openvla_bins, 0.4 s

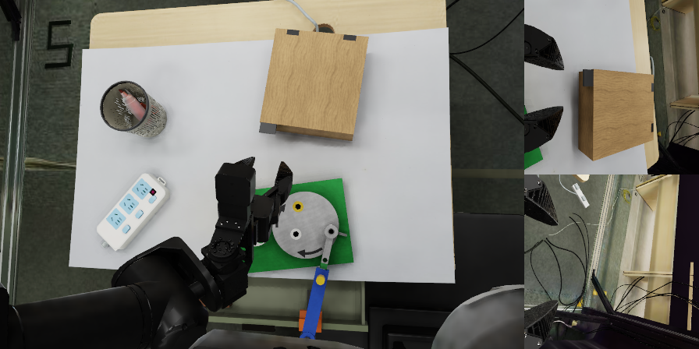R 664 -262 597, -10 -73 68, 96 -26 -13, 92. L 9 -19 758, 24 -61 76, 97 16 -18, 47. Camera 865, -17 -10 -98

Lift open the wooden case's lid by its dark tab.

128 128 128 128 128 128 255 122 110 137 143 130 125 133
